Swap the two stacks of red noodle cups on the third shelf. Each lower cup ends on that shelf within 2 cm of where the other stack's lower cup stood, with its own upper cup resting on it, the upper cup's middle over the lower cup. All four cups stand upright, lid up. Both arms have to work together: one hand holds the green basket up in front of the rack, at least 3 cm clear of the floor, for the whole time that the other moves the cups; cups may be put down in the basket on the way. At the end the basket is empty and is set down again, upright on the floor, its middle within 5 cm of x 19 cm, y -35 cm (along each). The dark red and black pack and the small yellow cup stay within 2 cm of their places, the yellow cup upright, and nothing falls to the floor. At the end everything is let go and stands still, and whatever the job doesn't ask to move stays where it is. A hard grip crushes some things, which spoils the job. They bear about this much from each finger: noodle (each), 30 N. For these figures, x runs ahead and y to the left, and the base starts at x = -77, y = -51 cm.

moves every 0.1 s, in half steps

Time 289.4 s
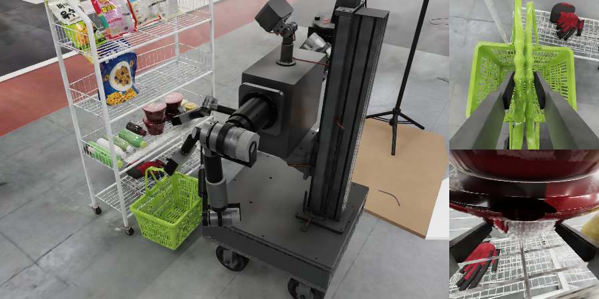C534 R431781733442549565574500567081e563750670 L436781609456587524546499589022e484755513 E500552

R512488486
R509490488
R508492493
R504496495
hold
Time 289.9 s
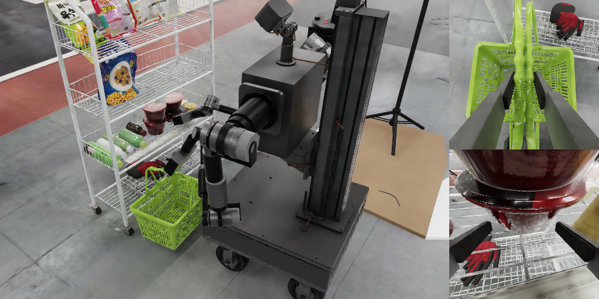C534 R433778731442549565574500567081e566751668 L436781609456587524546499589022e484755513 E500552

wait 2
R509490492504500502500
R516482484506500506500
R529472464508500509500
R542460446511498510500
R550456423513492511500
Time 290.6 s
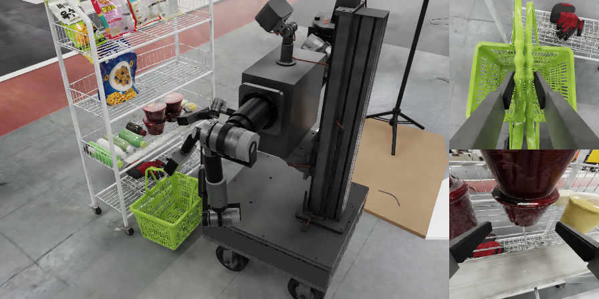C534 R440770721437540567573500569082e575754663 L436781609456587524546499589022e484755513 E500552

R555458409515486514500
R546468405510484513500
R534478409506484506500
R522486435504488502500
R512492462502492503500
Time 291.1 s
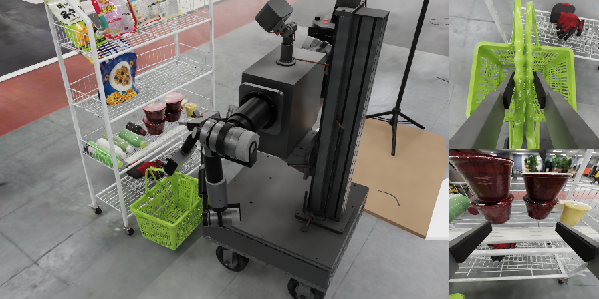C534 R449763700426530561564500577082e592757656 L436781609456587524546499589022e484755513 E500552

R507496484
R502500496
hold
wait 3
L509504507
L517508513
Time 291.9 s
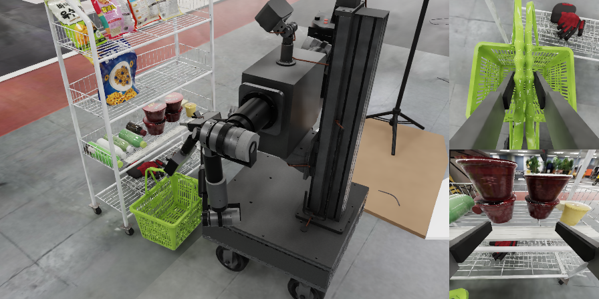C534 R449763698425528560563500578082e594757656 L437782610456587523546500589022e485755514 E500552

L537514527
L555522541
L552530539
L542534531
L524546516
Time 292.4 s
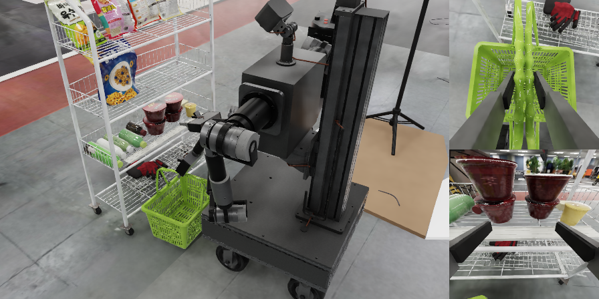C534 R449763698425528560563500578082e594757656 L447788618456587523546500589022e490755518 E500552

L510558505
L503546498
L500532496
L499522498e513500499
L499518498e514500501
